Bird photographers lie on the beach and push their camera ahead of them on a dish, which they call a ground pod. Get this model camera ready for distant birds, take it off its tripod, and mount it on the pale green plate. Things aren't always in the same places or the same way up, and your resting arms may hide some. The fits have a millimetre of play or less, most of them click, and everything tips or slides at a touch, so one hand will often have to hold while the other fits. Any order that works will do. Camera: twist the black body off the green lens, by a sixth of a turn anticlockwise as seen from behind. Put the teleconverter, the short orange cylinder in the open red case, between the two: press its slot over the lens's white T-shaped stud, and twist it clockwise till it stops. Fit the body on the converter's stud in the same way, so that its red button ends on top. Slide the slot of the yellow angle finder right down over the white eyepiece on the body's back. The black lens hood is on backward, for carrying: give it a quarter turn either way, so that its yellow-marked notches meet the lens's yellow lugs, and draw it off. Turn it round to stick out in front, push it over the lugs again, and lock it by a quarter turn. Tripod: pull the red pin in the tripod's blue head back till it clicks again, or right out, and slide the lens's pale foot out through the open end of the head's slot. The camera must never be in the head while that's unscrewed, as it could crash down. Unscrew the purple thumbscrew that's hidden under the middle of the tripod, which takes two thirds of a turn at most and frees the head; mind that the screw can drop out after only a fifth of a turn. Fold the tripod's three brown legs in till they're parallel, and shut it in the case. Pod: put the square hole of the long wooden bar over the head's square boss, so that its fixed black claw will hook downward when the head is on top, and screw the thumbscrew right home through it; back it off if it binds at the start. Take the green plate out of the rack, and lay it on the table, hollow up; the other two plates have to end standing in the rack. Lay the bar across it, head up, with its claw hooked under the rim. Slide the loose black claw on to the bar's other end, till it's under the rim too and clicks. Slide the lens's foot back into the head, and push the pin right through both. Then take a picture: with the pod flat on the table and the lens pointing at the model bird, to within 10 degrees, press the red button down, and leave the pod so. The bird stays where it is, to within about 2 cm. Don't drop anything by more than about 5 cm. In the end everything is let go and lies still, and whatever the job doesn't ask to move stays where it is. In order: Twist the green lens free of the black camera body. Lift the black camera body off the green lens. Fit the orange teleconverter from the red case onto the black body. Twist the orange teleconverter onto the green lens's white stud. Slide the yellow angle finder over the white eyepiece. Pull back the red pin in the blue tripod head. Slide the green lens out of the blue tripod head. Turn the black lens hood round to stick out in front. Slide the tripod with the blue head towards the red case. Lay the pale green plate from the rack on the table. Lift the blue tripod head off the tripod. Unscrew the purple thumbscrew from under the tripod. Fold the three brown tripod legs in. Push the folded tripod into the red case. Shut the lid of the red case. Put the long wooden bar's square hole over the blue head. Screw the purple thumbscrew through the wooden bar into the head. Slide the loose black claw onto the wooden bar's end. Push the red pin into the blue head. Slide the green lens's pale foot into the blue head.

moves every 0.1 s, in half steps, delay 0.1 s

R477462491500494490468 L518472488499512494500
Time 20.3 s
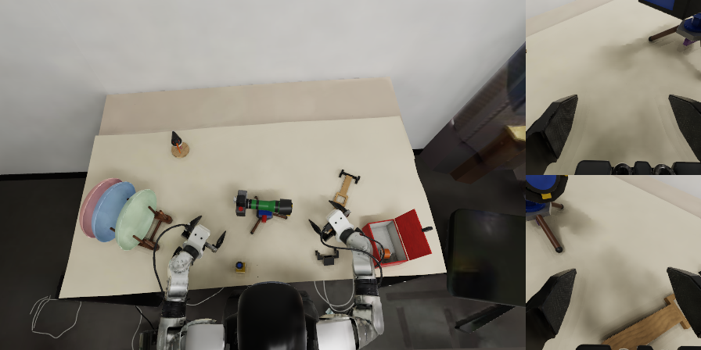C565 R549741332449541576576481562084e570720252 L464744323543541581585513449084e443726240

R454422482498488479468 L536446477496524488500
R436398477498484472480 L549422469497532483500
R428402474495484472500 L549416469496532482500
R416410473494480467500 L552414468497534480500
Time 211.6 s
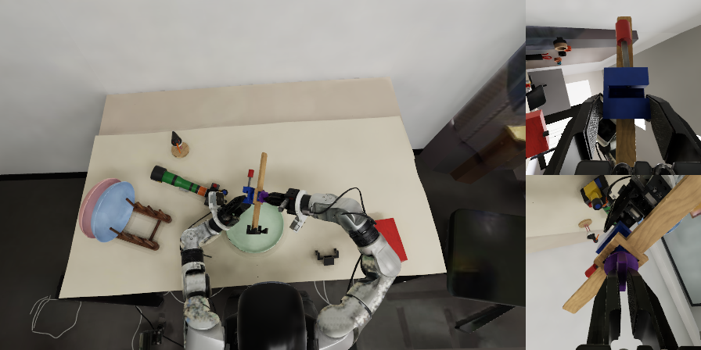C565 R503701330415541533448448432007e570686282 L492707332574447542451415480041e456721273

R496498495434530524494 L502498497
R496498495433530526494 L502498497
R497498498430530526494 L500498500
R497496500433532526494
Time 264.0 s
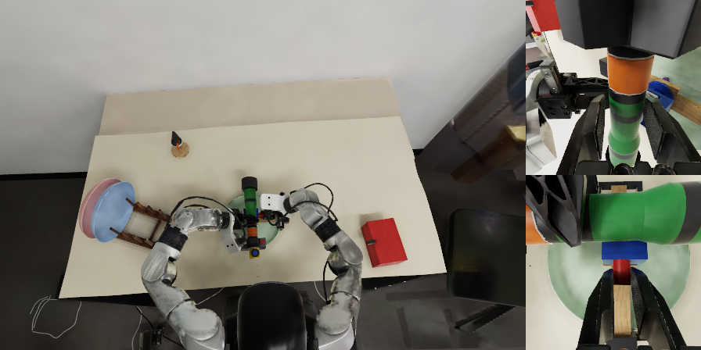C565 R502739328434575499498500600014e554701288 L495731321570568519431572496030e439695279

R496500499
R496500499
R496500499
hold
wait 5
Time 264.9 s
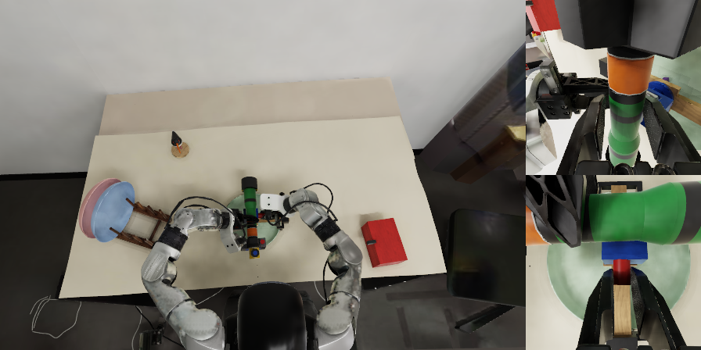C565 R502739328434575499498500600014e554701288 L495731321570569519431572496030e439695279

hold
R498500499500500500519
R498500499500500500519
R501500498500500500515
R506502502
R506502502
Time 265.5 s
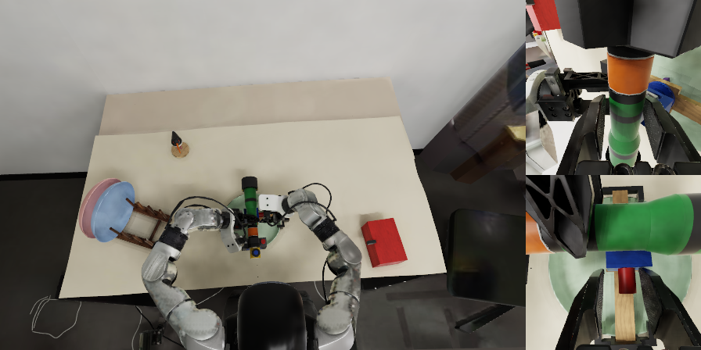C565 R501739327433575498497499600031e554701288 L496731321571568520431573496030e439695279

R506502502
R506502502
R519486501
R532468500
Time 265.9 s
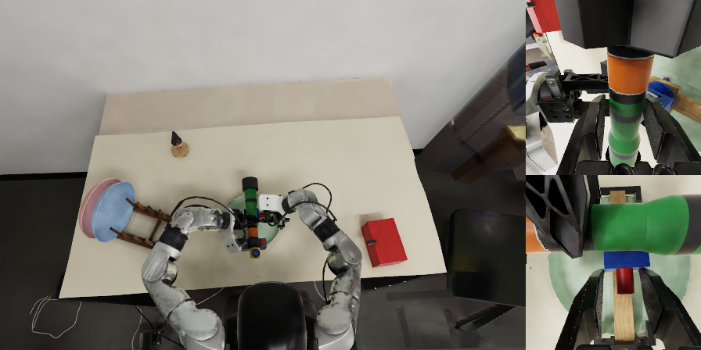C565 R502738328433575499497499600032e555700288 L496730320571568519431573496030e439695279

R541458497498502503468
R542454493497502508468
R543454488497502510482 L500500503502490501490
R546458486496502512500 L504498505500482503490
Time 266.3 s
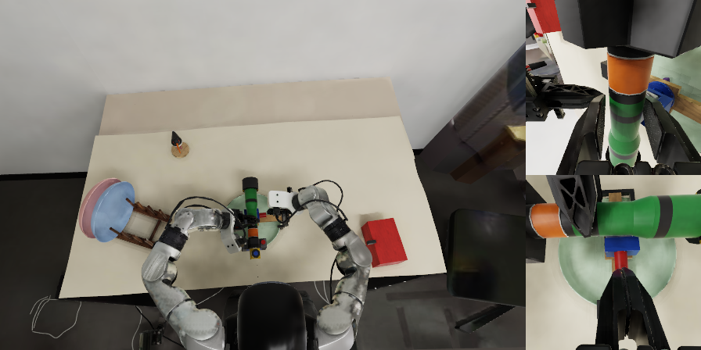C565 R509730327431573500499499600000e561698286 L496731320571568520431573496030e439695279

R546458484496504512500 L507496507499476502490
R545458485497504515500 L507494510500472500490
R541456480497504515500 L506496512500468500490
R539458479497504515500 L508496513502466501490
